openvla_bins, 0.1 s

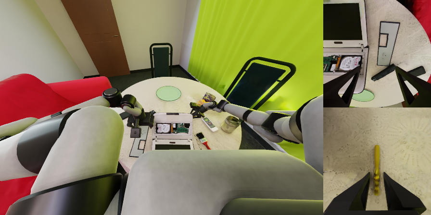R 244 71 745, -61 55 57, 0 -72 70, 33. L -106 110 517, 3 70 72, -100 0 4, 89. Base. Camera 602, -1 -70 -71

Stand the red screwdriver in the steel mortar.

127 128 127 128 128 129 97 128 128 128 128 128 128 253 128 128 128
